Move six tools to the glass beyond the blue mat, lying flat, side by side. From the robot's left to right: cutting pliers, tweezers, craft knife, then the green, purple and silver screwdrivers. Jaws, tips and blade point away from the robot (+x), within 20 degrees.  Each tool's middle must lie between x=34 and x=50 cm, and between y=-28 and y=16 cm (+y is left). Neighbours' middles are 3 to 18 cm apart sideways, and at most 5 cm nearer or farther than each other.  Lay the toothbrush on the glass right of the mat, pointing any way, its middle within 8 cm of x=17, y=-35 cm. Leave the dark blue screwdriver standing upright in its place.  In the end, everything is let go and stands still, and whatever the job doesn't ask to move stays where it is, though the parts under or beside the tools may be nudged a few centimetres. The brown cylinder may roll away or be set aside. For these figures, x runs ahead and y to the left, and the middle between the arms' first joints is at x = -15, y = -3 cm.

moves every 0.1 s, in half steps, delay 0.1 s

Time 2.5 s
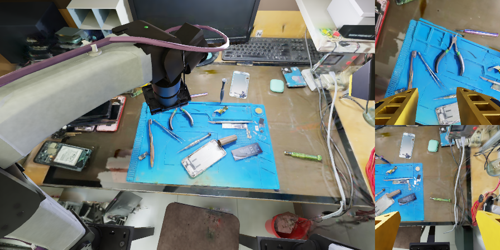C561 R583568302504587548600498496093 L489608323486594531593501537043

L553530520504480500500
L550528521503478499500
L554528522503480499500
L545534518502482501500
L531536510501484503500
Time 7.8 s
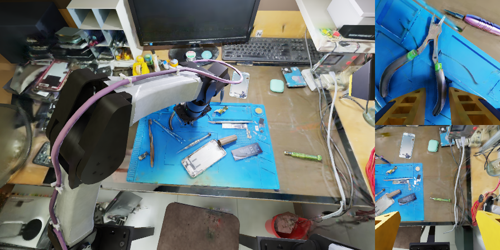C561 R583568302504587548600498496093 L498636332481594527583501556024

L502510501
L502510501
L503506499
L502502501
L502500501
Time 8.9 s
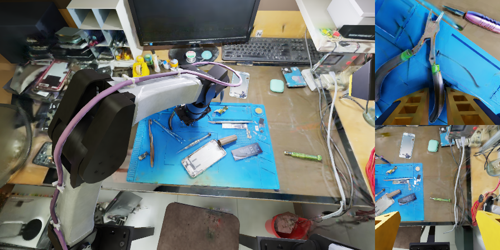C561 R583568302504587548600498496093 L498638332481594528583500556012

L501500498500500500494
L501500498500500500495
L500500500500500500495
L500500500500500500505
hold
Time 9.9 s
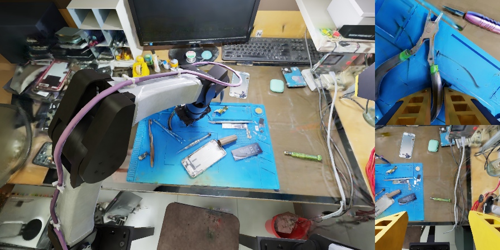C561 R582569302503588548600498498054 L498637332481594527583501556012

R442530510500454500488 L497402505
R432532511504446502494 L488404523500510500500
R429530509505442503500 L475416537499518502500
R432524508507446504500 L462438557498528504500
R434516508510448503500 L460456569498536504500
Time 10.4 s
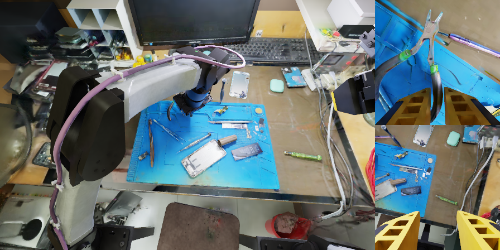C561 R571579303488590541595499530043 L495625341482594530586499552012

R444510506510454503500 L469474565496538503500
R447510505507458504500 L475492566495542502500
R448512504507458504500 L482502570496546500500
R445518504504458505500 L485502578497548496500
R458514502504468505500 L494492561501538494500
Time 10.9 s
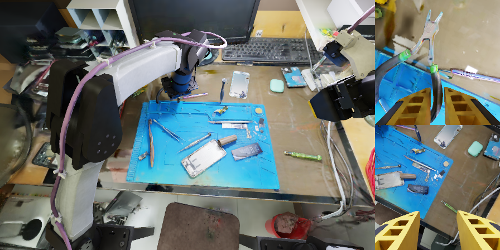C561 R563582304480590539587498550043 L487628352484595528593505536012

R452520504503464504500 L499494565507538492500
R443528505502456505500 L500500571507540490500
R448526504500462504500 L510496562509534491500
R444532506497458505500 L512510554509528491500
R439536508500454504500 L513516543509522491500
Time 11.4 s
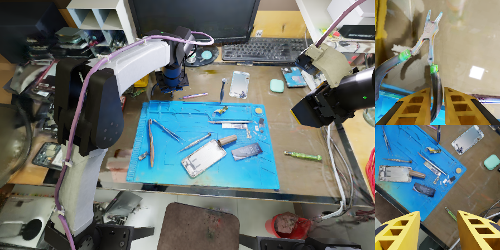C561 R555586304472590534572496569043 L482634361488595529598506521012

R427544508497446505500 L519512536510518490500
R422548505497442505500 L520512527507514490500
R422546505497440505500 L517512518507510492500
R423546504500440504500 L515512515507508492500
R424546502500440504500 L512508511504508493500
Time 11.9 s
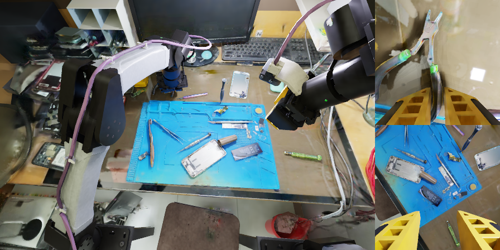C561 R542595306464591521545497589043 L483638363491595531598504517012

R424546502499440506500 L512502511504508493500
R425546500497440505500 L513494514505506491500
R425544500497440505500 L513492514507506492500
R424538502499440506500 L512494511504506493500
R425530505501442507500 L512494511504506493500
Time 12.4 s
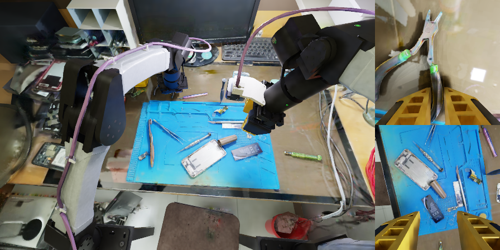C561 R531605306461592505513500599043 L483638363491595532599504516012

R424526506502442508500 L511494508504506493500
R426528503501442507500 L508494507503504495500
R425532500501440507500 L504494505
R426534498499440506500 L503494504
R429538496496442507500 L502494501
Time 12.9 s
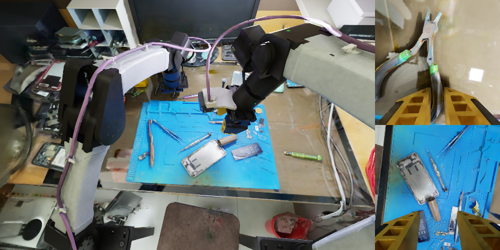C561 R518613309462592494478497597043 L484638364494594532599502514012

R436538492494446506500 L502494501
R456526485493462505500 L502494501
R468524480491470504500 L502494501
R473522478491474504500 L502494501
R472524480489478503500 L502494501
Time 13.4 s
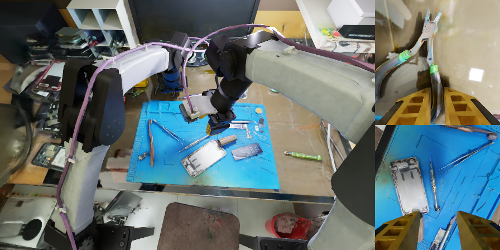C561 R509620311464593487454495588043 L484638364494594533599502514011

R477530479488484505500 L502494501
R484526480488490505500 L502494501
R487522482490494506500 L502494501
R490526481488494505500 L502494501
R490532476486494504500 L502494501
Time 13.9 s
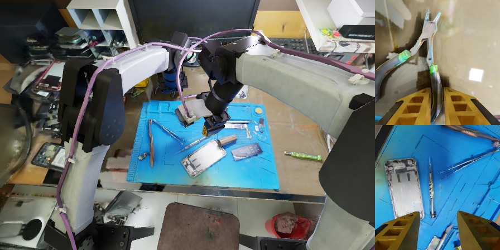C561 R507622311464592487450493586043 L484638364494594533599502514011

R491534475486496501500 L502494501
R490534472486496501500 L502494501
R492528473485496503500 L502494501
R495522475485498503500 L502494501
R497518476486498501500 L502494501
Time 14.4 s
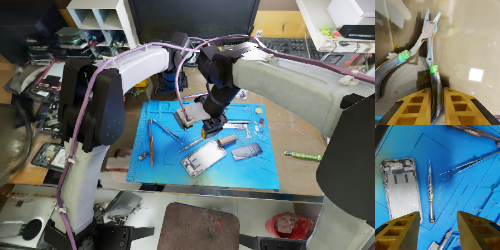C561 R506625311464592486449493586043 L484638364494594533599502514011

R497518476486498501500 L502494501
R497516476486498501500 L502494501
R498516474483498502500 L502496501
R499516477486498501500 L502496501
R500510479488498500500 L502496501
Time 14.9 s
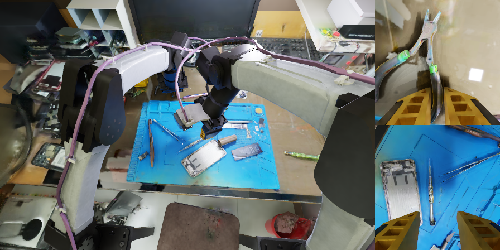C561 R505627310463592484449495586043 L484638364494594533599501514011

R502502483491498500500 L502494501
R502498488 L500496500
R502498492 L499496502
R502498496 L499496502
L500496500
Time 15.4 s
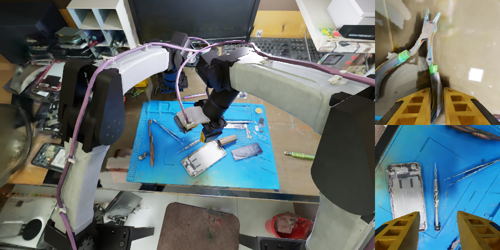C561 R506627308464591479448499585043 L484638364494594533599501514011

L500496500
R498496504 L500496500
R497496505
R497496505 L500496500
R499496506
R499496506
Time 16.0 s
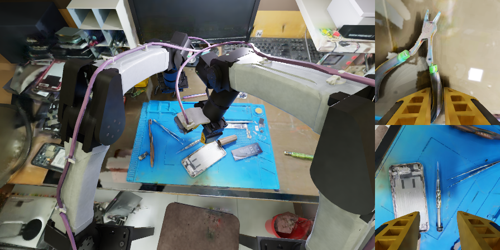C561 R506627308464591479448499585043 L484638364495594533599501514011

R500498504
hold
hold
hold
hold
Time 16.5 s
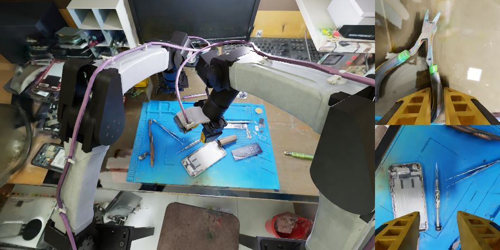C561 R506627308464591479448499585043 L484638364496594533599500513011

hold
L497500501501500503518
L497500501501500503518
L497502501501500503512
L496504500
L496504500
